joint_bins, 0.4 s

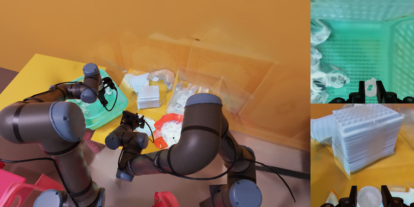R joints -15 -125 -106 -54 36 109, 480 47 36, 74 -38 -55, -46 -89 0, 38. L joints -88 -114 -106 -51 91 56, 576 271 43, 0 0 -100, -82 -57 0, 20. Camera -92 -25 1046, 55 -2 -84, -4 -100 0

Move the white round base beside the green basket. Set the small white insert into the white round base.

163 123 115 204 122 58 1 128 128 128 128 128 128 0
